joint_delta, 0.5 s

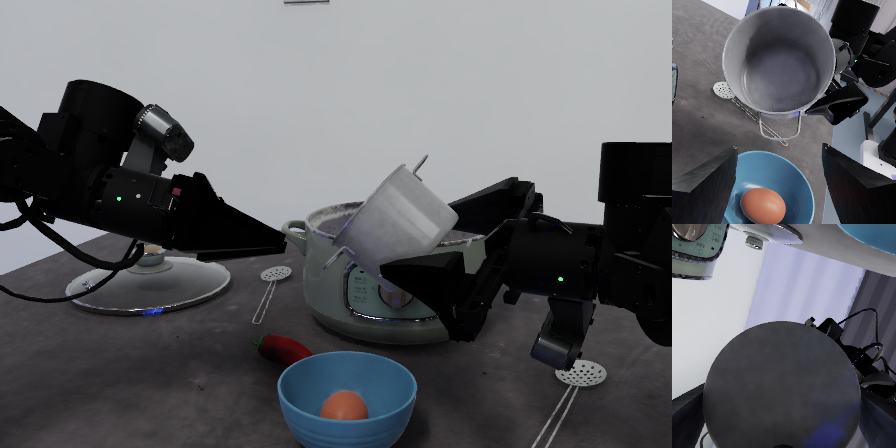R joints 21 86 24 58 -53 158, 279 -58 171, 29 96 -5, -92 26 -28, 89. L joints -21 68 29 16 51 -1, 243 61 170, 22 -94 -25, -87 -30 38, 54. Camera -201 -127 306, 93 27 -24, 28 -96 0

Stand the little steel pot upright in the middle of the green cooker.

R500500500500500500481 L430579511596435462501
